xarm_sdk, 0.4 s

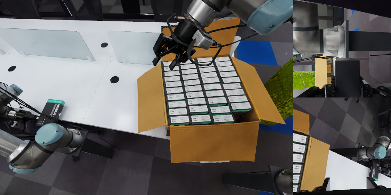R 277 63 505, -28 50 -82, -32 76 57, 71. L 93 867 57, 0 -98 -21, 0 21 -98, 41. Camera -62 20 879, 46 18 -87, 19 -98 -10
right.set_servo_cartesian([276.8, 63.0, 505.0, 145.1, -2.9, -155.2])
right.set_gripper_position(685)
left.set_servo_cartesian([93.0, 866.8, 57.2, -102.0, 0.0, -180.0])
left.set_gripper_position(397)

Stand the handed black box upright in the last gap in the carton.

right.set_servo_cartesian([276.9, 63.0, 505.1, 145.1, -2.9, -155.2])
right.set_gripper_position(693)
left.set_servo_cartesian([93.0, 866.9, 76.9, -101.9, 0.0, -180.0])
left.set_gripper_position(9)
